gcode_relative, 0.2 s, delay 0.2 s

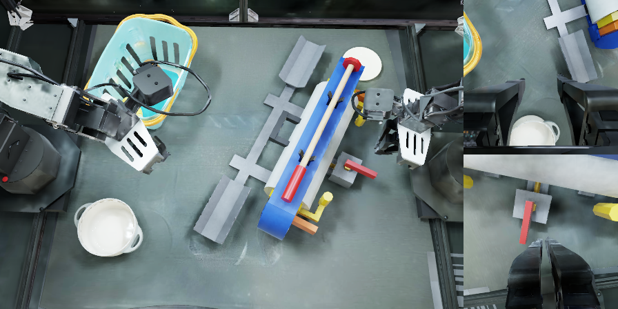R 26 -275 111, -3 32 -95, 97 -22 -11, 2. L -21 156 206, 12 -37 -92, -73 -66 17, 35. Camera -280 9 855, 36 2 -93, 2 -100 -1

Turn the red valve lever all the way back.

T1 G91 G1 X-1.1 Y1.9 Z-7.4 A0.0 B0.0 C0.0 S0.0
T2 G91 G1 X0.0 Y0.0 Z0.0 A0.0 B0.0 C0.0 S34.9
